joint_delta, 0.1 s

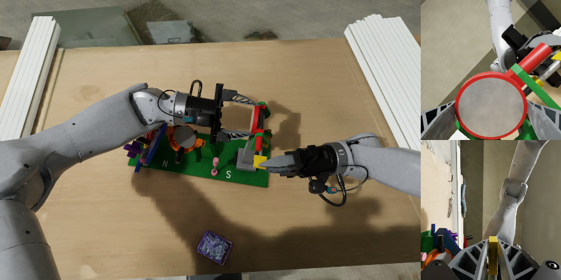R joints 18 -21 -59 -102 -56 -41 -69, 301 -113 229, -6 100 8, -1 -8 100, 8. L joints 9 -56 14 -78 -45 -52 -30, 411 -103 252, -19 -98 0, -69 13 -71, 65. Camera 101 15 757, 46 -2 -89, -5 -100 0

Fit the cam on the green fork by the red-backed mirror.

R500500500500500500500492 L532496486512504474518459
